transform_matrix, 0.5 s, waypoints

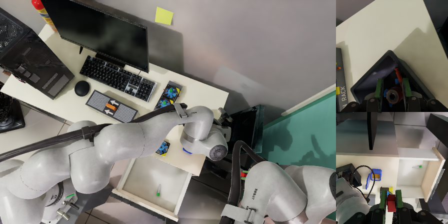R 433 -376 326, -4 25 -97, -98 -18 0, 12. L 636 -154 73, 53 28 -80, -17 -89 -42, 27. Camera 294 -122 1147, 26 13 -96, 47 -88 1
right matrix: 0.170 -0.985 -0.041 0.433 -0.951 -0.175 0.254 -0.376 -0.257 -0.004 -0.966 0.326; gripper: 0.012
left matrix: 0.832 -0.166 0.529 0.636 -0.356 -0.892 0.279 -0.154 0.425 -0.420 -0.802 0.073; gripper: 0.027

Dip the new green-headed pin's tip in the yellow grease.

right matrix: 0.170 -0.985 -0.041 0.433 -0.951 -0.175 0.253 -0.376 -0.257 -0.004 -0.967 0.326; gripper: 0.000
left matrix: 0.889 -0.128 0.439 0.569 -0.264 -0.928 0.264 -0.149 0.373 -0.351 -0.859 0.152; gripper: 0.036
